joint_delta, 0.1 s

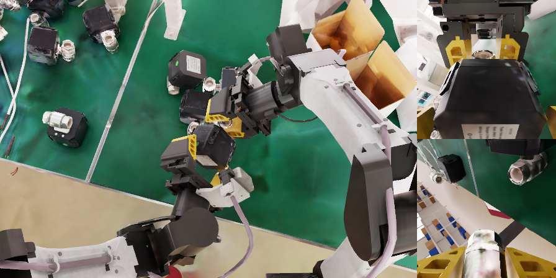R joints 12 101 71 -52 -51 32, 302 -28 145, -8 78 -61, -29 -61 -74, 29. L joints -70 78 18 41 -52 32, 232 -11 153, 94 -27 -19, -32 -61 -73, 91. Camera -11 4 864, 36 -2 -93, -1 -100 2

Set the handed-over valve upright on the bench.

R500500500500500500484 L451444492425454471501
